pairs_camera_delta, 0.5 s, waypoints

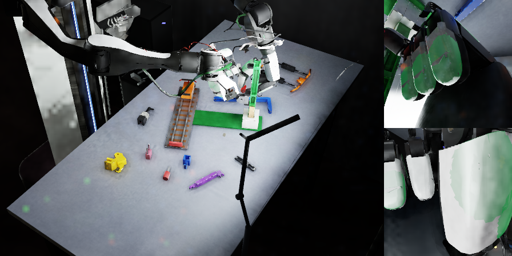R 98 -120 1426, -12 71 70, -16 68 -72, 20, tips 34 94 72, 35 49 76, 22 75 8, 38 73 -4, 53 71 -16. L 171 -129 1462, -62 78 -8, 70 59 41, 14, tips 28 -92 77, 26 -52 79, 19 -74 16, 36 -73 4, 52 -73 -7. Camera 1044, 0 -71 -70

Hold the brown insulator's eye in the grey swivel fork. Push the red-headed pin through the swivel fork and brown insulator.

R: position x=+1 y=-2 z=-3 rotation rx=+0.1 ry=+0.1 rz=+0.6 grip=-11 thumb thumb_x=+0 thumb_y=+0 thumb_z=+0 index index_x=+0 index_y=+0 index_z=+0 | L: position x=-4 y=+5 z=-3 rotation rx=-2.8 ry=-1.3 rz=-1.0 grip=-14 thumb thumb_x=+0 thumb_y=+0 thumb_z=+0 index index_x=+0 index_y=+0 index_z=+0
